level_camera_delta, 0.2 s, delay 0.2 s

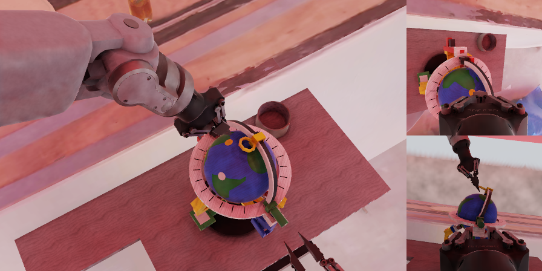R 162 760 179, -52 0 85, 85 -13 51, 27. L 45 676 357, 50 86 12, 73 -49 47, 0. Camera 882, 0 89 46, 100 0 0

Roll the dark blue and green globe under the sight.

R500500500500500500501 L485507494506507510500
